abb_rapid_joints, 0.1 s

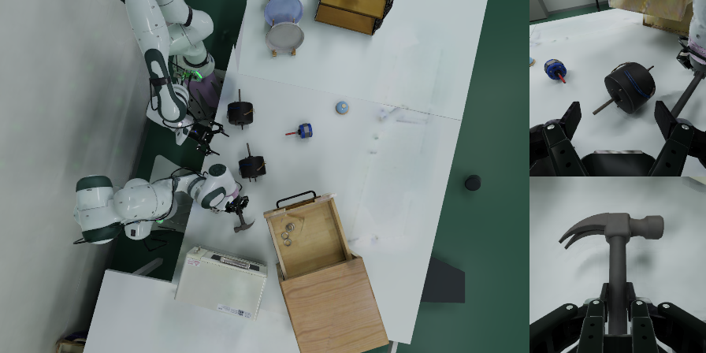R joints 14 -13 9 -155 -48 137 119, 405 -308 53, 31 -46 -83, -83 -55 0, 21. L joints -50 -20 -27 -150 81 135 -118, 280 -37 194, 88 -18 -43, -24 -96 -10, 87. Camera 503 -193 1554, -1 5 -100, 97 25 0
T_ROB_R: MoveAbsJ [14.4,-13.2,9.3,-155.4,-47.6,136.7,118.6], vmax, fine, tool0;
T_ROB_R: g_MoveTo 20.8;
T_ROB_L: MoveAbsJ [-50.2,-19.8,-26.9,-150.4,81.1,134.5,-118.3], vmax, fine, tool0;
T_ROB_L: g_MoveTo 86.7;

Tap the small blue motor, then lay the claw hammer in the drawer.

T_ROB_R: MoveAbsJ [14.9,-14.1,9.3,-154.3,-46.8,134.9,117.3], vmax, fine, tool0;
T_ROB_R: g_MoveTo 0.4;
T_ROB_L: MoveAbsJ [-45.5,-18.5,-21.0,-149.9,76.7,135.4,-114.1], vmax, fine, tool0;
T_ROB_L: g_MoveTo 87.6;
